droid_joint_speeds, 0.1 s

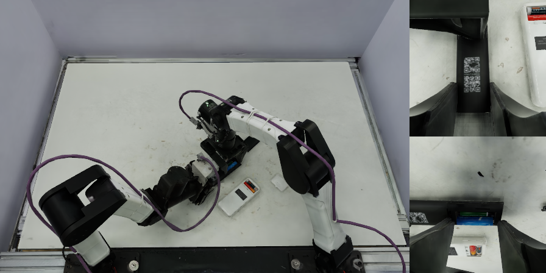R joints 39 126 99 -63 0 0, 300 -58 26, 1 0 -100, 63 -78 0, 52. L joints -51 95 22 47 1 0, 238 17 19, 56 -70 -45, -78 -62 0, 40. Camera -153 26 947, 51 0 -86, -1 -100 0

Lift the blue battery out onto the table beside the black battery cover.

[0.00, -0.06, -0.07, 0.03, 0.03, 0.00, 0.41, 0.00, 0.00, 0.00, 0.00, 0.00, 0.00, 0.78]
